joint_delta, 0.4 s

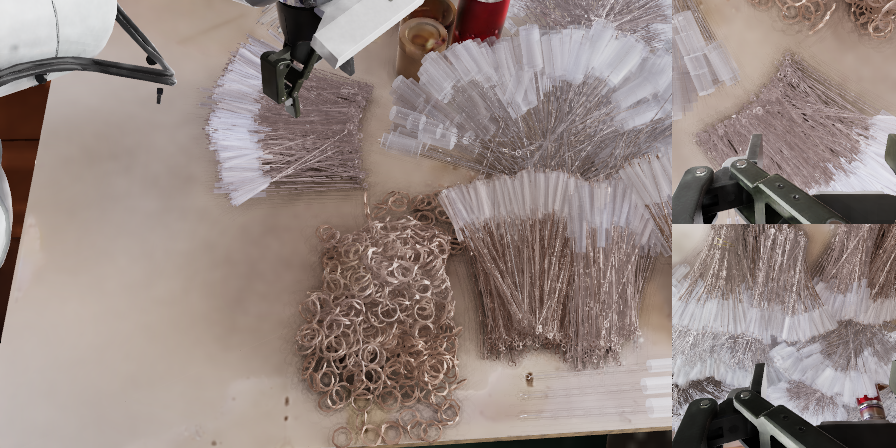R joints -4 -63 -7 -161 -4 125 -9, 344 -445 388, 46 -2 -89, 0 100 -3, 88. L joints -16 43 -19 -74 9 115 -79, 638 8 174, -3 -7 -100, -70 72 -3, 88. Camera -3 4 890, 53 -1 -85, -2 -100 0

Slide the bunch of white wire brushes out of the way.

L483533509557509470487500
